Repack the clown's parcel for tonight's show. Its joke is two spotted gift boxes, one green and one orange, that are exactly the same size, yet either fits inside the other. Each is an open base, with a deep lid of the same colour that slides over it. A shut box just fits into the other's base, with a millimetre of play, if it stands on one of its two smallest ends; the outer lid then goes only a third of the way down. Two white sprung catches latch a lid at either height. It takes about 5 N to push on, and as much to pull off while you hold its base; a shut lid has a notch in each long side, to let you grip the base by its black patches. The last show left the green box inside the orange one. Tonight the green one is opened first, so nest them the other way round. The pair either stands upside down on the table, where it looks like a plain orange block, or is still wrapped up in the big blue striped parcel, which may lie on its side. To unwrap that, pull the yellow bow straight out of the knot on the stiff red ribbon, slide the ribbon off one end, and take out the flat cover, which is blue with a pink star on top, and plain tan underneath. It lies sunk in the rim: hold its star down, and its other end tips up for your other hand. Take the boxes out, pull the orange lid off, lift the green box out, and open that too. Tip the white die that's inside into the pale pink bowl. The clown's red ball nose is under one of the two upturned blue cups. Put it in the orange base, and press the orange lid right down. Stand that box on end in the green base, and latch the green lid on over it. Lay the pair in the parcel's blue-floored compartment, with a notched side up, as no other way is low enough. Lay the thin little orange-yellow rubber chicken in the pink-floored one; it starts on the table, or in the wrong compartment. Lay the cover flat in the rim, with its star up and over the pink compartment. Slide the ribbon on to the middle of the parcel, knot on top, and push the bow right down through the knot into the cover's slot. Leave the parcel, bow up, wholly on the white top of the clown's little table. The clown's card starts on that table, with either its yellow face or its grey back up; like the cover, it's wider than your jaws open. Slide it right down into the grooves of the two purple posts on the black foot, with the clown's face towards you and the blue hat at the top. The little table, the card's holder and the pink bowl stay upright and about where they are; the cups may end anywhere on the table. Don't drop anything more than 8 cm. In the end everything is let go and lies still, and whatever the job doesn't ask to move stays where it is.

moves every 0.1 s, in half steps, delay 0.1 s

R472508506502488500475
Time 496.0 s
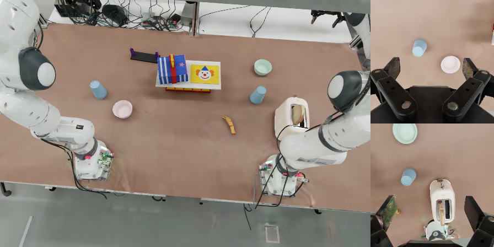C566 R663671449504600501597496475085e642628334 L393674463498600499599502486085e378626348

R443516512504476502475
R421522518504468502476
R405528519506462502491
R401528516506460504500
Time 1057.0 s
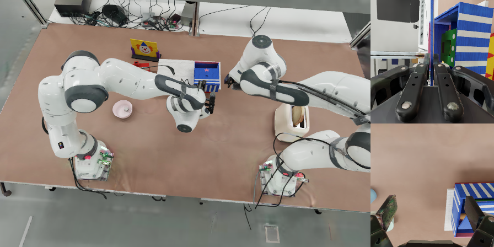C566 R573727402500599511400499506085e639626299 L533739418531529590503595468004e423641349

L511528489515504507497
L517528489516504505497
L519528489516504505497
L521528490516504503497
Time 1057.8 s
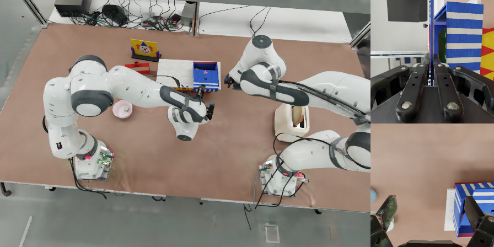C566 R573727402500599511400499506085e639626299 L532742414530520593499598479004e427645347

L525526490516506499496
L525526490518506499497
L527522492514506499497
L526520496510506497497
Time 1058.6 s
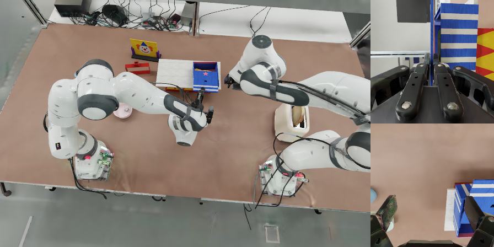C566 R573727402500599511400499506085e639626299 L532745411530512595499599488004e431648346

L526510504504504500497
L526510504504504500497
L526510504
L526512504504504500497
L526512504
L520514504
L516512503
L514510501
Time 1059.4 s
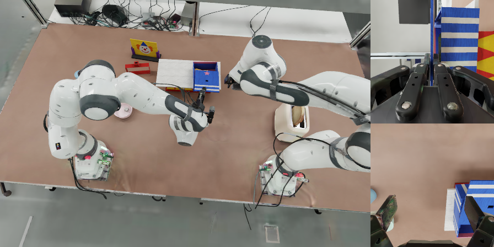C566 R573727402500599511400499506085e639626299 L534745412531511595500599489004e432649347

L512510501
L512510501
L510510501
L508508501
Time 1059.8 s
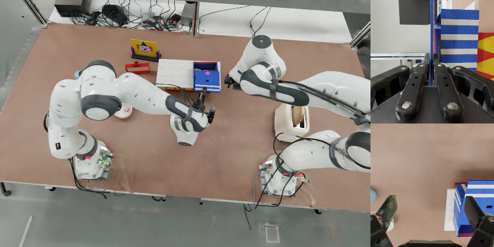C566 R573727402500599511400499506085e639626299 L535745412531510594500599490004e433649347

L504508500
L502506500
L500506500
L500506498
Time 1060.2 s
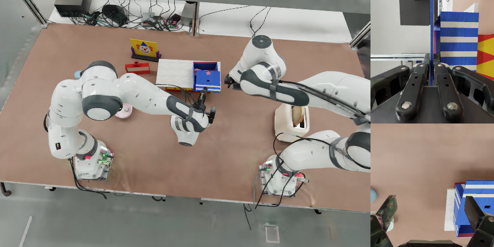C566 R573727402500599511400499506085e639626299 L536746412531510594500600490004e433650347

L498506498
L498506498
L498506498
L498494498
L498482498
L498470504494500498497
L499458508492498497497
L497452518484496495497
L492446529475492492497
L485444537469488490497
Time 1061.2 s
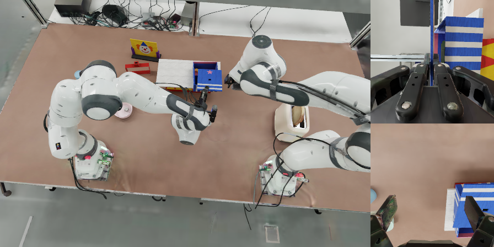C566 R573727402500599511400499506085e639626299 L538743413532511594502599488004e433649347

L483444539467486490497
L483444535467486490497
L484448531467488490497
L483460517475490494497
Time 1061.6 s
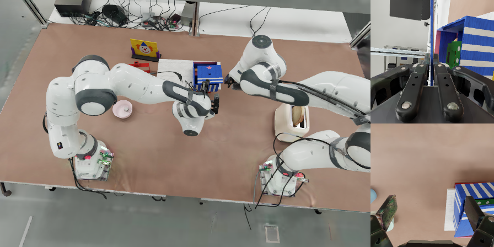C566 R573727402500599511400499506085e639626299 L538737420527521594510596475004e428646350

L484472507484494499497
L484482495490498503497
L485488489492498503497
L483490489492498503497
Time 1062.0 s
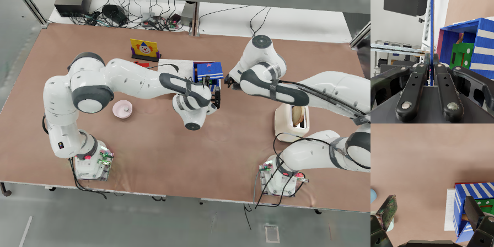C566 R573727402500599511400499506085e639626299 L538734423526526593514594470004e426644351

L483490491492498505497
L481488493492498505497
L481488493492498505497
L481488493492498505497
L481488493492498505497
L483488493492498505497
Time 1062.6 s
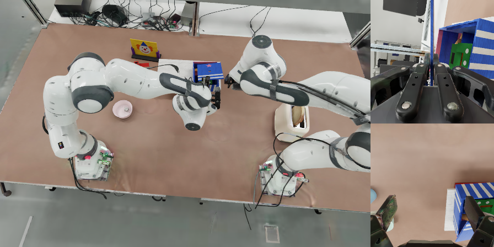C566 R573727402500599511400499506085e639626299 L538735422526527593514594469004e426644351

L486486495494500502497
L488486497
L486490497
L486494497
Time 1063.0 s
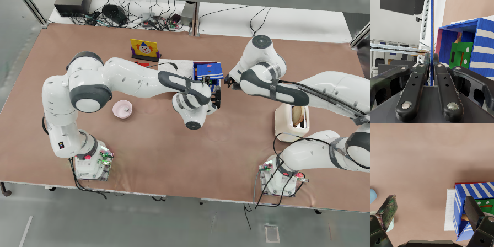C566 R573727402500599511400499506085e639626299 L538733422525529592513594467004e425644351

L486496495
L486496495
L486496495
L486496495
L486496497
L488494497
L492496499
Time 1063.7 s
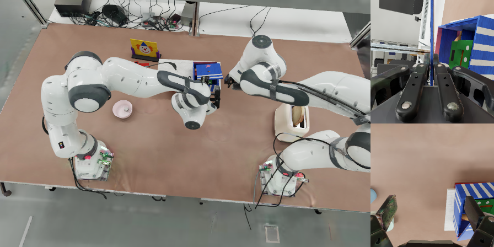C566 R573727402500599511400499506085e639626299 L537733422525529592513593467004e424643350

L496498498
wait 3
L498506502
L496512502
L498518502
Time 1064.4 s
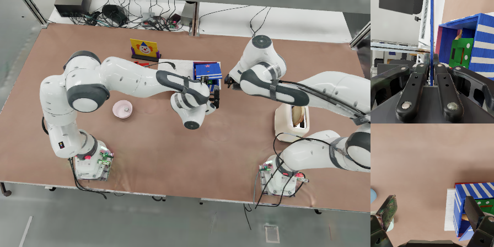C566 R573727402500599511400499506085e639626299 L536733421525530592513593467004e423642350

L500522502
L502526502
L506528504
L504528504
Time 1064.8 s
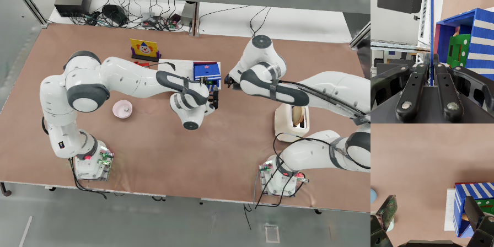C566 R573727402500599511400499506085e639626299 L534735421525530592511593466004e423642350

L502526504
L498524504
L494520504
L488520505
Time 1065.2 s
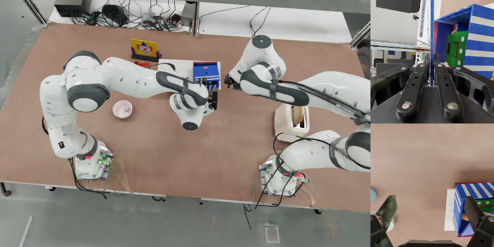C566 R573727402500599511400499506085e639626299 L534736421524531592510594466004e423642350

L480520505
L480522505502500498497
L478524506502502502497
L482526505502502506497
L484528505503502508497
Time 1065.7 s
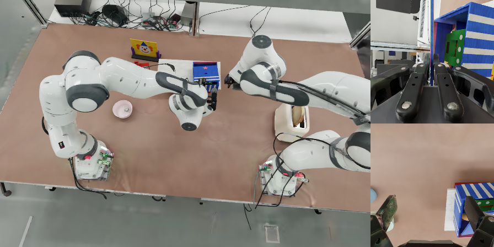C566 R573727402500599511400499506085e639626299 L533737421525530592509594467004e423642350

L486528505503504510497
L488528505503504512497
L492528503505504510496
L496530500505504510496
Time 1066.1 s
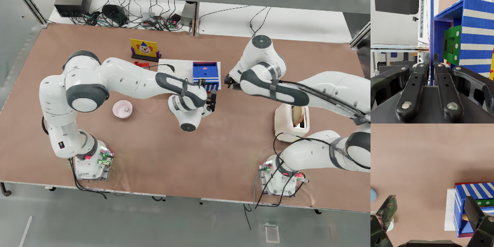C566 R573727402500599511400499506085e639626299 L532738420525531592503594467004e423642350

L502530496508502505496
L505530492510502503496
L511532487514500501496
L517532485516500499496
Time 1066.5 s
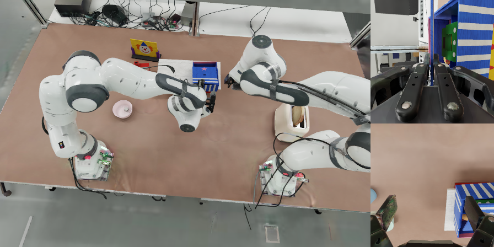C566 R573727402500599511400499506085e639626299 L531739420524530592500595469004e423642350

L523534482518502499496
L527532482518502497496
L529532484518502495496
L531530484517502493496
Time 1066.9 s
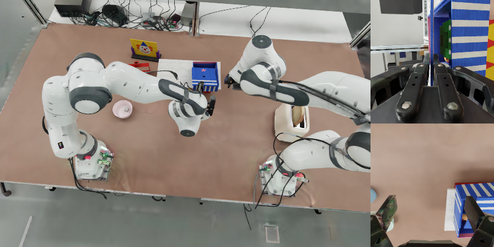C566 R573727402500599511400499506085e639626299 L530741418523525594497597475004e426644349

L531530484517502491496
L533530483519502491496
L535530483519504491496
L537530485519504491496
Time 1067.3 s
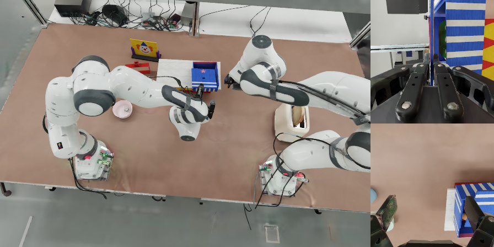C566 R573727402500599511400499506085e639626299 L530743415523519595497598481004e429646349

L535526489515504491496
L536522493511504491496
L534518497507504491496
L534514499507504491496
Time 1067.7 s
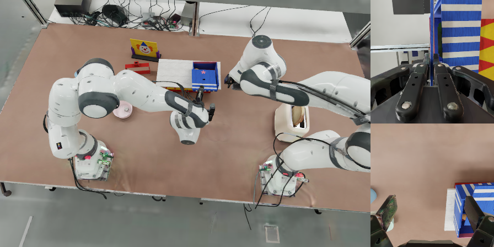C566 R573727402500599511400499506085e639626299 L530745414523515596496599486004e431648348

L534514499505504492496
L534514499505504492496
L534514497505504492496
L534514497505504492497
L534514497505504492497
L532514498505504492496
L532514500505504492497
L530514500505504492497
L524514500506504494497
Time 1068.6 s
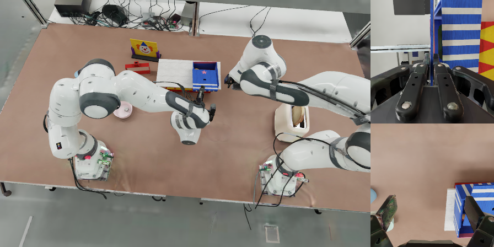C566 R573727402500599511400499506085e639626299 L532745414523514596497599486004e432649348

L522514500506504494496
L520514500506502494497
L520514500506502494497
L520514500506502494497
L520514500504502494497
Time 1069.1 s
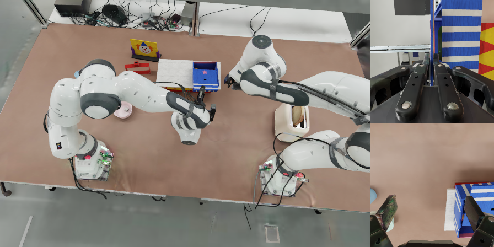C566 R573727402500599511400499506085e639626299 L532745414523513596498599487004e432649348

L520514500504504494497
L520514498504504496497
L520514498504504496496
L520514498504504496497
L520514498504504496497
L520514498504504496497
L516512501504502496497
L512512501
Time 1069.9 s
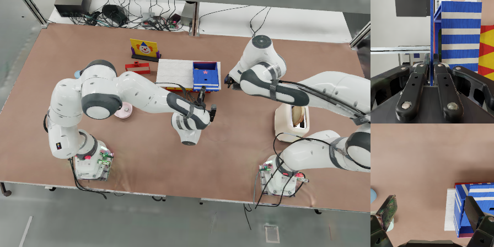C566 R573727402500599511400499506085e639626299 L533745414525512596499599488004e433650348

L508504501
L508502501
L506500502
L506500502
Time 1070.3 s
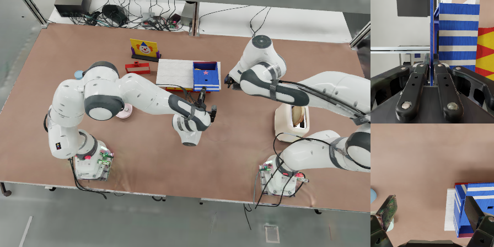C566 R573727402500599511400499506085e639626299 L534746413524511596500599489004e435652347

L506500502
L506500502
L506490502
L506478502
L506466506498500498497
L505456508494500498497
L503448518488498495497
L498442528479496492497
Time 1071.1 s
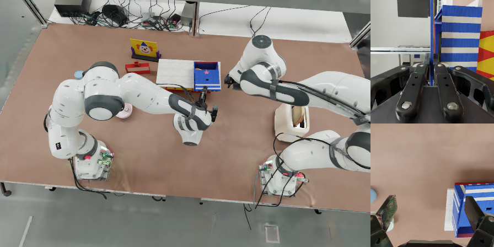C566 R573727402500599511400499506085e639626299 L536745414525511596502599488004e434651348

L491438537473494490497
L481438542471492490497
L477440540469492490497
L476444534469492490497
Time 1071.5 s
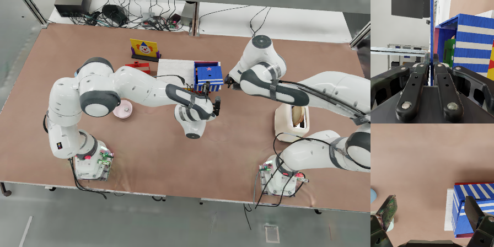C566 R573727402500599511400499506085e639626299 L539739419526519595509597478004e431648350

L475456520478494496497
L477468508486494499497
L476480496490496503497
L477488492492496505497
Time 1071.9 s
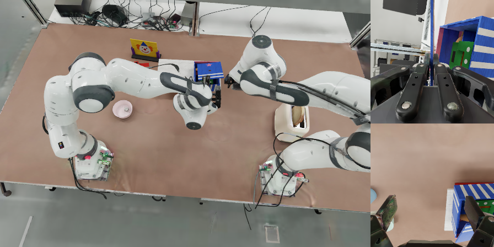C566 R573727402500599511400499506085e639626299 L538734423525526593515594470004e426645351

L477488492494496506497
L478486496494496506497
L476486496494496506497
L476486496494496506497
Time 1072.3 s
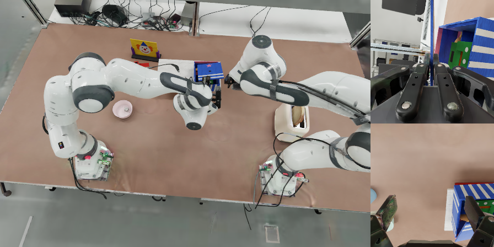C566 R573727402500599511400499506085e639626299 L539735423525527593515594469004e426645351

L478486496494496506497
L478486498494496506497
L478486498494498506497
L478486498494498504497
L478486498494498504497
L478484498496496504497
L476484498496496504497
L476484498496496504497
L476484498496496504497
L476484498496496504497
L476484498496496504497
L478484498496498504497
L480484500
